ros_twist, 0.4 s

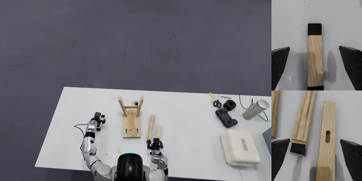R 256 -166 80, 78 -8 -62, -11 -99 0, 70. L 424 254 51, 62 -11 -78, -18 -98 0, 69. Camera -97 -5 1207, 57 -1 -82, 2 -100 3

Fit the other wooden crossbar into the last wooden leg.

right_twist: {linear: {x: -0.039, y: -0.025, z: -0.035}, angular: {x: 0.03, y: 0.08, z: -0.08}}
right_gripper: {position: 0.070}
left_twist: {linear: {x: 0.001, y: 0.000, z: 0.000}, angular: {x: 0.00, y: 0.00, z: 0.00}}
left_gripper: {position: 0.070}
